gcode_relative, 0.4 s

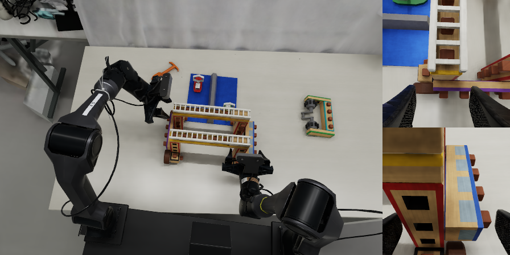R 262 -137 75, 87 1 -49, 3 -100 4, 94. L 364 149 154, 1 -53 -85, -100 -1 0, 54. Camera -38 35 950, 39 3 -92, 11 -99 2

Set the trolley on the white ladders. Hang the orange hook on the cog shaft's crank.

T1 G91 G1 X0.0 Y0.0 Z0.0 A0.1 B0.0 C0.1 S94.9
T2 G91 G1 X0.3 Y0.0 Z0.3 A0.0 B0.0 C0.0 S54.3
